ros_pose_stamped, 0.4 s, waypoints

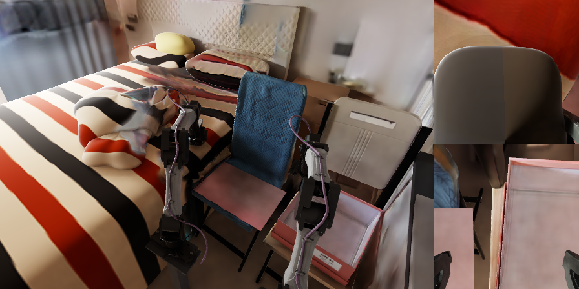R 472 -140 190, 38 -3 -92, -9 -100 0, 89. L 445 432 193, 32 16 -93, 43 -90 -1, 77. Camera -329 -175 911, 68 42 -60, 52 -85 0
right_pose: {position: {x: 0.4724, y: -0.1397, z: 0.1896}, orientation: {x: 0.980, y: -0.043, z: 0.195, w: 0.008}}
right_gripper: {position: 0.0888}
left_pose: {position: {x: 0.4450, y: 0.4321, z: 0.1934}, orientation: {x: -0.959, y: -0.215, z: -0.177, w: 0.044}}
left_gripper: {position: 0.0770}

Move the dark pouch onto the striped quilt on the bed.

right_pose: {position: {x: 0.4723, y: -0.1397, z: 0.1898}, orientation: {x: 0.980, y: -0.043, z: 0.196, w: 0.008}}
right_gripper: {position: 0.0896}
left_pose: {position: {x: 0.4573, y: 0.4584, z: 0.1980}, orientation: {x: -0.959, y: -0.199, z: -0.198, w: 0.041}}
left_gripper: {position: 0.0715}
